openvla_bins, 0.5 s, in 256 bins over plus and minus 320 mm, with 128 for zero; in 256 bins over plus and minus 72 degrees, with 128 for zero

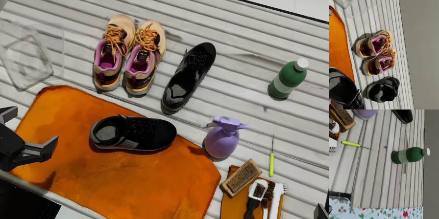R 372 203 634, -1 -47 88, 99 11 7, 107. L -265 27 645, 45 -45 77, 83 54 -17, 107. Camera 826, 0 -34 -94

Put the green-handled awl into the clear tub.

141 125 136 112 133 127 255 128 128 128 128 128 128 255
